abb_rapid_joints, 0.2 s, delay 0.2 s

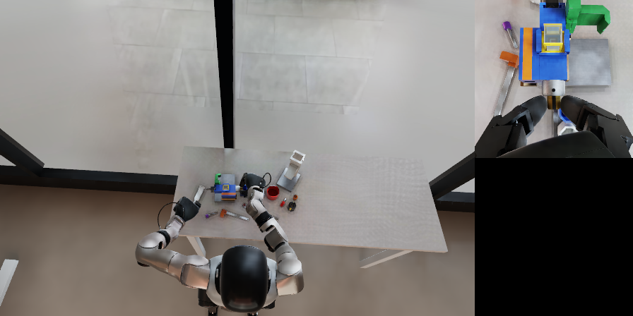R joints -50 0 31 35 -36 47 9, 383 16 101, -1 48 -88, 100 6 2, 15, tips -11 72 126, -11 95 124, -47 42 59. L joints -35 72 -82 2 38 20 32, 282 248 54, 28 27 -92, 70 -71 1, 35, tips 8 62 125, 9 105 132, 45 42 56. Camera -99 14 1254, 48 3 -88, 6 -100 1
T_ROB_R: MoveAbsJ [-50.1,0.3,30.9,34.8,-36.3,46.7,8.8], vmax, fine, tool0;
T_ROB_R: g_MoveTo 14.8;
T_ROB_R: Set_thumb [-10.6,72.4,126.2];
T_ROB_R: Set_index [-10.8,95.3,124.3];
T_ROB_R: Set_middle [-47.4,41.9,59.0];
T_ROB_L: MoveAbsJ [-35.1,72.2,-82.4,2.0,38.4,19.9,32.1], vmax, fine, tool0;
T_ROB_L: g_MoveTo 35.3;
T_ROB_L: Set_thumb [7.8,62.0,125.0];
T_ROB_L: Set_index [8.7,104.9,132.0];
T_ROB_L: Set_middle [45.1,41.8,55.6];

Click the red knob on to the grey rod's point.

T_ROB_R: g_MoveTo 0.6;
T_ROB_R: Set_thumb [-10.6,72.5,126.0];
T_ROB_R: Set_index [-10.9,95.7,124.4];
T_ROB_L: MoveAbsJ [-41.0,68.5,-81.6,23.6,27.0,-10.5,34.1], vmax, fine, tool0;
T_ROB_L: g_MoveTo 43.0;
T_ROB_L: Set_thumb [7.8,62.1,125.0];
T_ROB_L: Set_index [8.7,104.8,131.9];
T_ROB_L: Set_middle [45.1,41.8,55.5];
